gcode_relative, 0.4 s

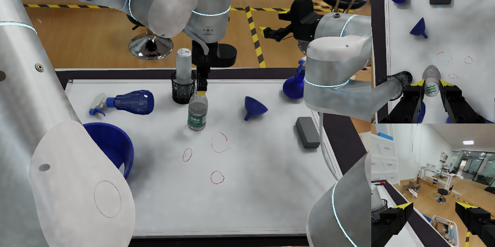R 944 -261 274, 76 55 -35, 63 -76 17, 87. L 727 -38 193, 1 1 -100, -100 0 -1, 30. Camera 69 33 813, 64 -2 -76, -2 -100 2

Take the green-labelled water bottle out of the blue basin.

T2 G91 G1 X0.6 Y-0.8 Z-1.7 A-0.3 B0.1 C0.0 S0.0
